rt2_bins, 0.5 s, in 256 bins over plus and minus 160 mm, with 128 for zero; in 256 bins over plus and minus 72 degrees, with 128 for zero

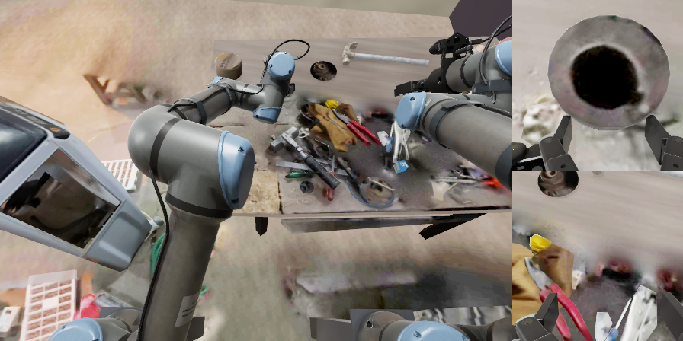R 656 -457 204, 56 11 -82, 16 -99 -2, 88. L 828 -64 20, 51 2 -86, 3 -100 0, 66. Camera 74 -7 778, 48 1 -88, 1 -100 -1

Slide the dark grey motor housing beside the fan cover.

0 128 128 128 128 128 128 0 159 142 128 128 127 134 63
